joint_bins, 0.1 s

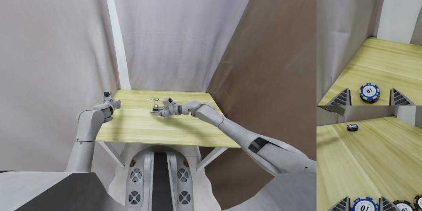R joints -50 -39 -40 -102 29 -29 28, 412 59 29, 40 77 -50, 89 -47 0, 36. L joints 77 11 -8 -126 -29 58 28, 469 369 81, 83 26 -50, 30 -96 0, 51. Base. Camera -110 25 571, 74 -1 -68, 0 -100 1

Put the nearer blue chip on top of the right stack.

128 128 128 128 128 128 128 60 128 128 128 128 128 128 128 111 128 128 128
